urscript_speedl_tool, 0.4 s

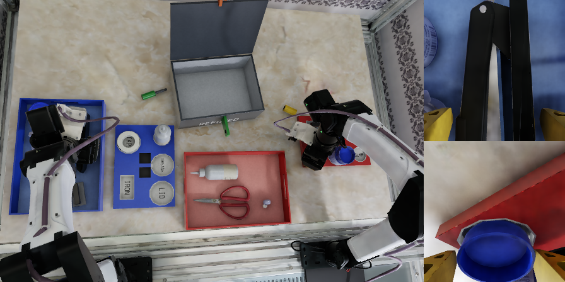R 474 826 160, 28 94 -17, 53 0 85, 60. L -204 826 163, -6 94 33, 99 8 -6, 68. Camera 860, 18 96 22, 98 -19 0

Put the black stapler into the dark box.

speedl(in_tool([-0.003, -0.003, 0.001, 0.00, -0.03, 0.00]), a=5) # right
rq_move(202) # right
speedl(in_tool([-0.001, 0.000, 0.001, 0.00, 0.00, 0.00]), a=5) # left
rq_move(72) # left
